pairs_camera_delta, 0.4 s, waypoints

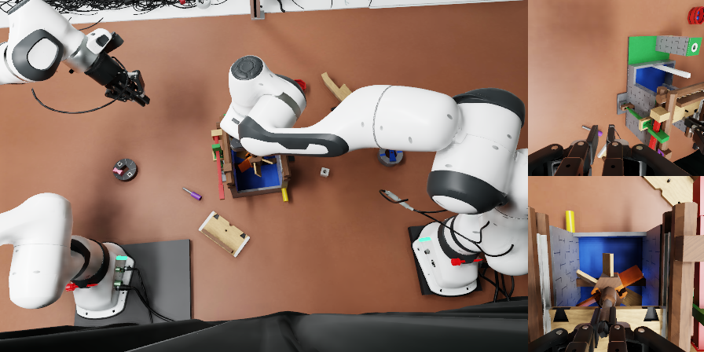R -32 -102 1082, 2 37 93, -99 14 -3, 13. L -349 -218 1045, 53 45 72, 85 -29 -44, 15. Camera 1171, -1 -35 -94

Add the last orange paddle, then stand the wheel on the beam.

R: position x=+0 y=+1 z=+6 rotation rx=-0.5 ry=-0.3 rz=+0.1 grip=-13 | L: position x=+0 y=+0 z=+0 grip=+1
